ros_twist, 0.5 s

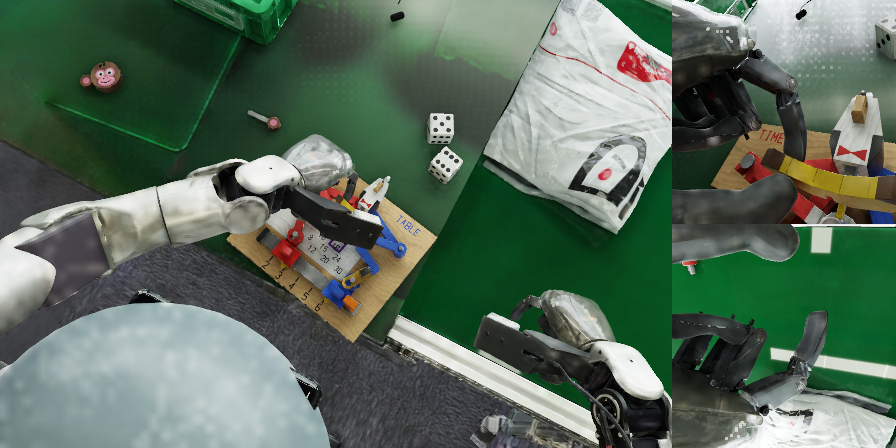R 371 -262 148, -26 29 -92, 91 38 -14, 36, tips 93 96 104, 39 147 135, 15 103 70, -4 109 76, -20 104 68. L 444 55 89, -4 -25 -97, -99 17 0, 9, tips 90 -113 94, 40 -129 128, 15 -102 70, -3 -112 70, -17 -107 70. Camera 141 -94 1157, 24 13 -96, 47 -88 0

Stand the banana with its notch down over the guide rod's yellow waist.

right_twist: {linear: {x: -0.009, y: -0.029, z: -0.007}, angular: {x: -0.14, y: 0.00, z: 0.05}}
right_gripper: {position: 0.041}
right_thumb: {thumb_x: 0.000, thumb_y: 0.000, thumb_z: 0.000}
right_index: {index_x: 0.000, index_y: 0.000, index_z: 0.000}
right_middle: {middle_x: 0.000, middle_y: 0.000, middle_z: 0.000}
right_ring: {ring_x: 0.000, ring_y: 0.000, ring_z: 0.000}
right_little: {little_x: 0.000, little_y: 0.000, little_z: 0.000}
left_twist: {linear: {x: -0.001, y: -0.001, z: 0.000}, angular: {x: -0.01, y: 0.00, z: 0.00}}
left_gripper: {position: 0.000}
left_thumb: {thumb_x: 0.000, thumb_y: 0.000, thumb_z: 0.000}
left_index: {index_x: 0.000, index_y: 0.000, index_z: 0.000}
left_middle: {middle_x: 0.000, middle_y: 0.000, middle_z: 0.000}
left_ring: {ring_x: 0.000, ring_y: 0.000, ring_z: 0.000}
left_little: {little_x: 0.000, little_y: 0.000, little_z: 0.000}
